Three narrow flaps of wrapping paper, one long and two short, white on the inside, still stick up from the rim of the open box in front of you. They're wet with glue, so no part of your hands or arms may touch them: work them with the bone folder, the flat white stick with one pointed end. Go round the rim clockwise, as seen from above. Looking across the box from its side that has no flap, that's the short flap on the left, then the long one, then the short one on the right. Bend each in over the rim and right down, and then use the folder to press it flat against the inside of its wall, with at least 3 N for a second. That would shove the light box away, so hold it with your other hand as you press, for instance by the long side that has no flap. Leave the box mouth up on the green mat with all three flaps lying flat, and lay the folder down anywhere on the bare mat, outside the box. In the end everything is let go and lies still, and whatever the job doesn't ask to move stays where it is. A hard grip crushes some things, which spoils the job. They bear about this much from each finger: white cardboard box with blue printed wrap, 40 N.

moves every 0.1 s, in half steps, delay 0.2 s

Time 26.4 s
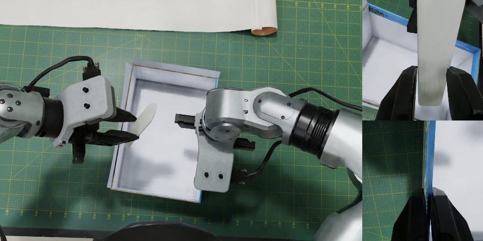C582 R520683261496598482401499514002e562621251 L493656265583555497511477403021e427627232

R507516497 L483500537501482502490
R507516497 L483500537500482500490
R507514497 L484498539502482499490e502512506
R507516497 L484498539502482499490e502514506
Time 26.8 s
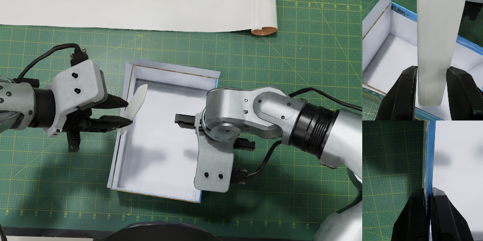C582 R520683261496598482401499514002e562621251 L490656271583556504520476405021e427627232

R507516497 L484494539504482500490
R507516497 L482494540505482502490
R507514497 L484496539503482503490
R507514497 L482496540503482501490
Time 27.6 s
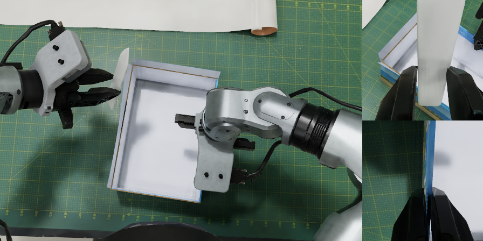C582 R520683261496598482401499514002e562621251 L486656281581556518537475411021e427629234

R507516497 L493522514508486503490
R507514497 L498526505512488504490
R507514497 L502522504514488503490
R507516497 L502510506513492501490
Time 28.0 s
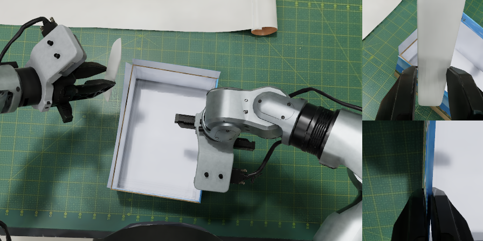C582 R520683261496598482401499514002e562621251 L483660284578558526546477414021e427630233

R507516497 L507504506516488502490
R507516497 L506508504518480506490
R507514497 L513500501518474506490
R507514497 L520488501518474506490
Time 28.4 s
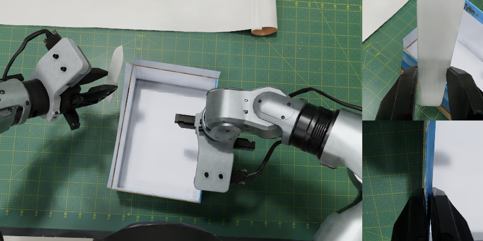C582 R520683261496598482401499514002e562621251 L483664284574558535552483417021e426630230

R507516497 L522482502516472507490
R507516497 L522484500514472507490
R508514499 L525488498511474506490
R507516497 L531492496509476505490e511534528
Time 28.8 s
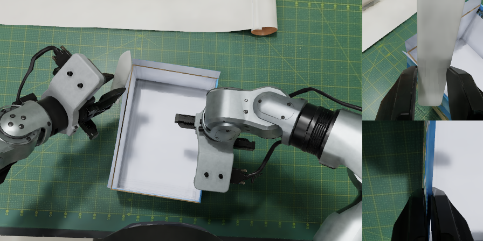C582 R520683261496598482401499514002e562621251 L486664283564558551566493425021e425630229

R507516497 L524496496507480506490e514534529
R507514497 L526498494506480504490
R507516497 L520498501508476508490
R507516497 L517500499505480507490
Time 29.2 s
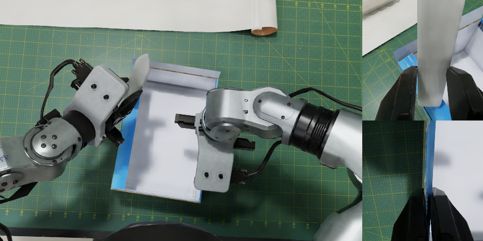C582 R520683261496598482401499514002e562621251 L492663282555557561575498434021e427635233

R507514497 L511508500503476507490
R507514497 L506516500504470509490
R507516497 L504518500502480506490
R507516497 L496520502502488504490
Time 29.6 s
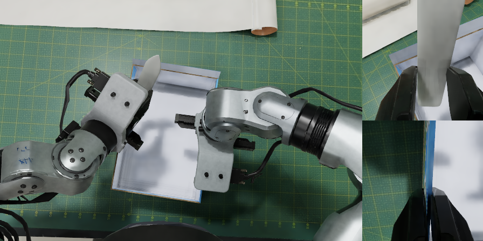C582 R520683261496598482401499514002e562621251 L496663282544557569583504444021e431640239

R507516497 L492518506503494503490
R507514497 L498512505
R507516497 L498510505
R507516497 L498510505
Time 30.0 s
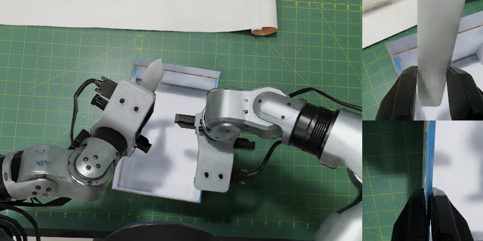C582 R520683261496598482401499514002e562621251 L496667281539558571586505449021e434643241

R507514497 L496510506
R507514497 L496506506
R507516497 L492502508
R507516497 L489500509
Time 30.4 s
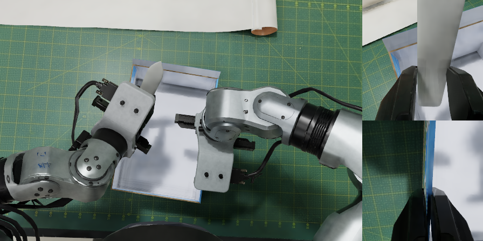C582 R520683261496598482401499514002e562621251 L496669281539558571586505449021e434645240

R507514497 L487498510
R507514497 L487496510
R507516497 L487494512
R507516497 L487494512
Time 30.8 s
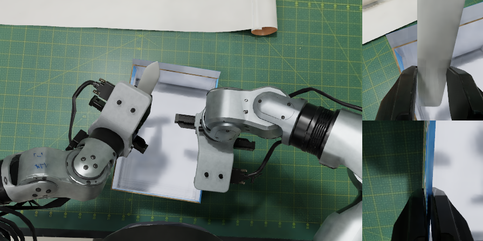C582 R520683261496598482401499514002e562621251 L495670281539559571586505448021e433644239

R507516497 L486494512
R507514497 L484496513504496500490
R507516497 L482496514505494502490
R507516497 L482496514505494502490
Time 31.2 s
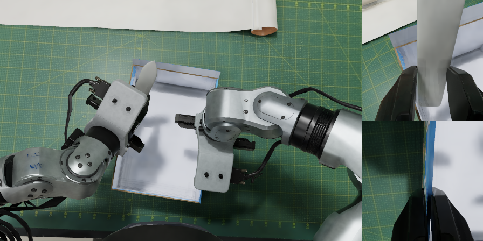C582 R520683261496598482401499514002e562621251 L494670281541558570585504447021e431643238

R507516497 L482496514506494504490
R507516497 L484496513506494504490
R507516497 L484496513507492506490
R507514497 L484496513507492506490
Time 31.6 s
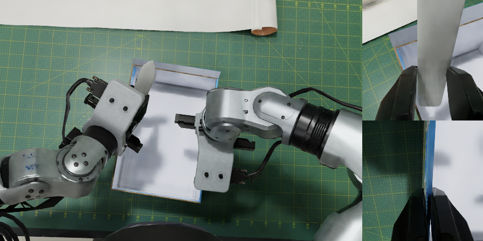C582 R520683261496598482401499514002e562621251 L494669281543558569584502446021e431643237

R507514497 L484496513507492506490
R507516497 L484496513506494504490
R507516497 L484496513506494504490
R507516497 L484496513504494505490e501506497
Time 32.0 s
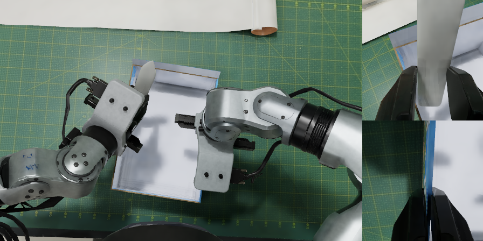C582 R520683261496598482401499514002e562621251 L494669281543558569584502446021e431643237

R507516497 L484496513505492507490e502508499
R508514499 L484496513505492507490
R507516497 L484496513504492505490
R507516497 L484496513506492504490
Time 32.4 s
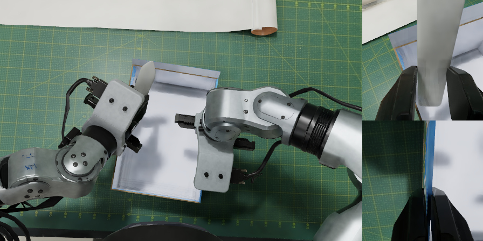C582 R520683261496598482401499514002e562621251 L494669281543558569584502446021e431644236

R507516497 L486496512506492504490
R507516497 L486496512506492504490
R507514497 L486496512506492504490
R507514497 L486496512504494505490
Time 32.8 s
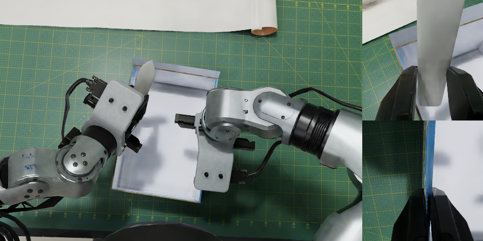C582 R520683261496598482401499514002e562621251 L494669281543558569584502446021e431644236

R507516497 L486496512504494505490
R507516497 L486498512504494505490
R507514497 L486498512506492504490
R507514497 L486496512506492504490
R507516497 L497494508508496503490
R507514497 L508490503510502502490
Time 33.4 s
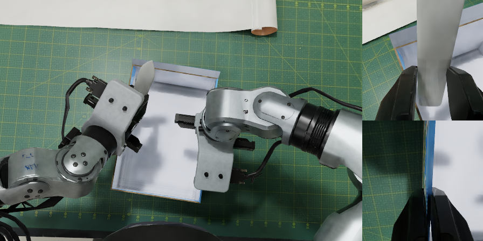C582 R520683261496598482401499514002e562621251 L494669281543558570584502446021e431644236

R507514497 L517490499512506502490
R507516497 L519474494514514497490
R507516497 L521456487514524492490
R507516497 L523432493515536494490
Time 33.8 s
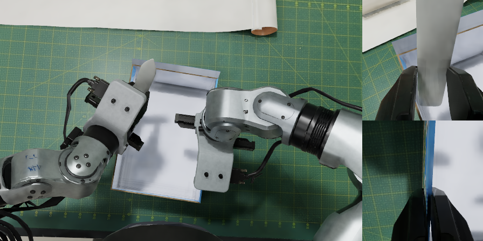C582 R520683261496598482401499514002e562621251 L494668282542555572584506447021e431644237

R507514497 L527416502513540499490
R507514497 L528442510507542501490
R507516497 L526480515503538503490
R507516497 L517500515502526504490e509512511
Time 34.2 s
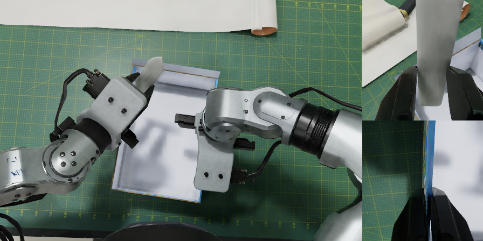C582 R520683261496598482401499514002e562621251 L497656283555547568573512432021e430638237

R507514497 L518496518506526504490
R507516497 L521496519508530503490
R507516497 L517496521508526503490
R507514497 L519500520506526504490
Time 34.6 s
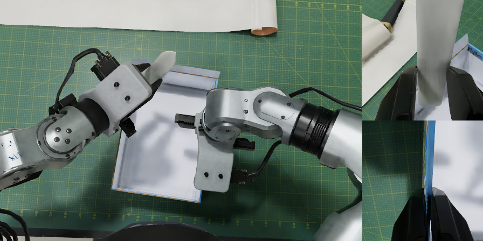C582 R520683261496598482401499514002e562621251 L500655286566548558559515421021e431638239

R507514497 L522502521506530504490
R507516497 L520502518506528504490
R507516497 L519500520508528503490
R507514497 L523498519508530503490
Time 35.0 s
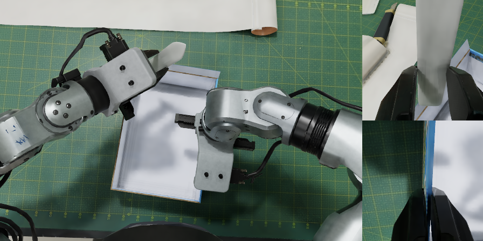C582 R520683261496598482401499514002e562621251 L502655290573548550546520414021e433638242

R507514497 L520498518508528503490
R507516497 L520500518506528504490
R507516497 L523500519507532506490
R507514497 L522500517506528504490
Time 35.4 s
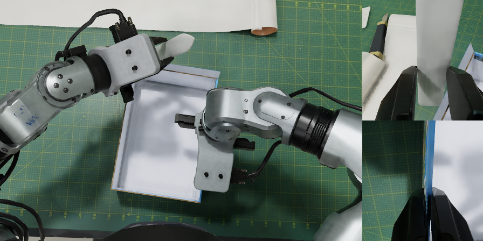C582 R520683261496598482401499514002e562621251 L505655294578548540532525409021e436638245

R507514497 L511512506503522501490
R507514497 L507522495499518498490
R507516497 L507526491497518497490
R507516497 L508524488497516497490
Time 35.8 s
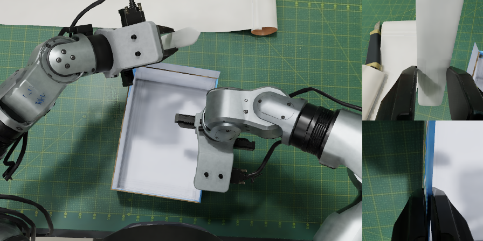C582 R520683261496598482401499514002e562621251 L506657298582548531520527406021e439639248

R507514497 L507516480497518497490
R507514497 L504510468497522497490
R507516497 L505504470497520497490
R507516497 L502500469497520497490
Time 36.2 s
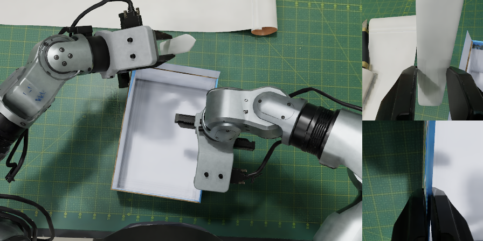C582 R520683261496598482401499514002e562621251 L506661296584548523513524404021e439641248

R507514497 L502498462495524498490
R507514497 L501496465495522498490
R507516497 L503496464495522498490
R507516497 L502496462495522498490e500510496
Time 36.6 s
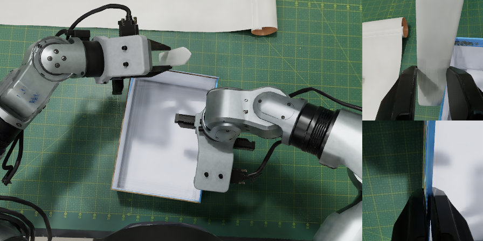C582 R520683261496598482401499514002e562621251 L505662292587548514504523403021e438641246

R507514497 L502496467494520496490e501510497
R507514497 L503498475497522497490
R507516497 L506502478497526497490
R507516497 L505502485497518497490
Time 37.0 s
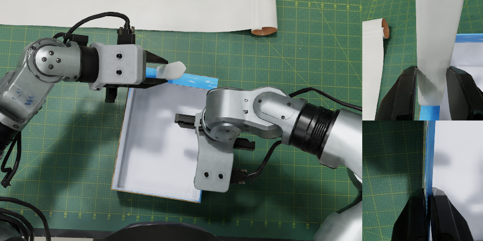C582 R520683261496598482401499514002e562621251 L504663287588548503494518402021e438642246

R507514497 L504506490499512498490
R507514497 L507508491501508497490
R507514497 L508514492499506498490
R507516497 L509512490
